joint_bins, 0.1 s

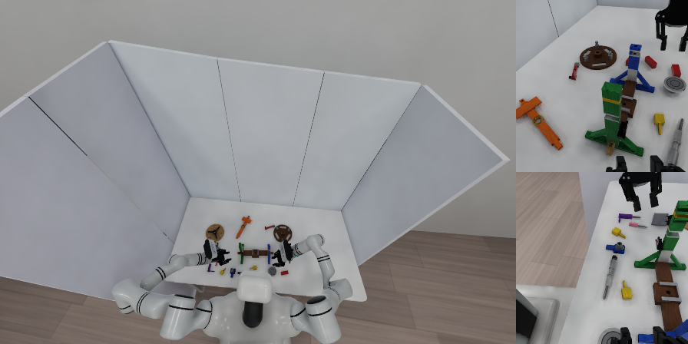R joints 24 101 -91 -86 -109 -96 104, 273 -109 129, -8 59 -80, 99 12 -1, 32. L joints -11 -66 129 103 83 33 -121, 294 163 136, 28 -60 -74, -93 -36 -7, 33. Camera -51 -41 1334, 63 2 -77, 2 -100 -2

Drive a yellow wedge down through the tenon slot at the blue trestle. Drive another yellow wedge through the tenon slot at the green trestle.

128 135 126 139 128 134 118 132 147 125 126 131 126 120 142 138
